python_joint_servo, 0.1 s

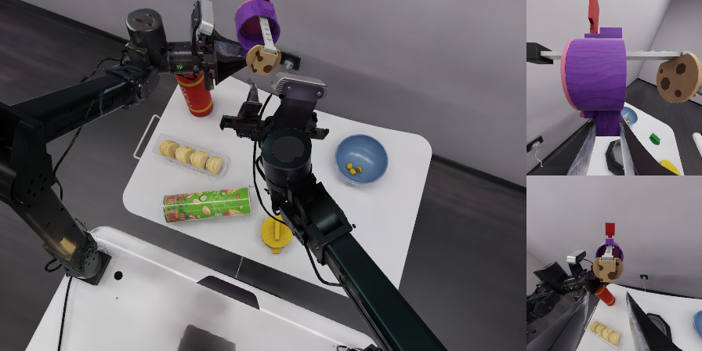R joints 52 87 72 3 22 26, 369 29 381, 85 47 -23, 36 -85 -38, 52. L joints -5 103 69 28 56 -5, 473 113 307, 45 -89 -9, -85 -46 25, 31. Camera 75 -68 912, 28 10 -95, 34 -94 0
right.servo_j([0.911, 1.526, 1.254, 0.057, 0.378, 0.458])
right.gripper.move(0.052)
left.servo_j([-0.089, 1.806, 1.201, 0.481, 0.983, -0.094])
left.gripper.move(0.031)

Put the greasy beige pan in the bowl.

right.servo_j([0.911, 1.522, 1.286, 0.013, 0.384, 0.470])
left.gripper.move(0.000)
